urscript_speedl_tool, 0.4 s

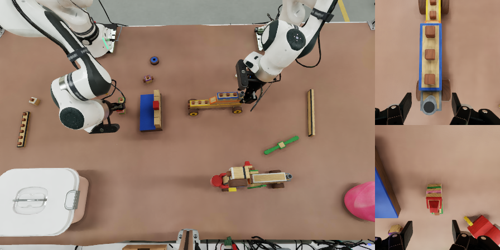R -364 823 409, -3 84 54, -100 1 -7, 63. L 234 808 448, -25 97 -2, -3 1 100, 63. Camera 933, -2 94 35, 100 2 0

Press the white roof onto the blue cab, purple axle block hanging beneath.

speedl(in_tool([0.000, 0.000, 0.000, 0.00, 0.00, 0.00]), a=5) # right
rq_move(73) # right
speedl(in_tool([0.001, 0.000, 0.000, 0.00, 0.00, 0.00]), a=5) # left
rq_move(78) # left
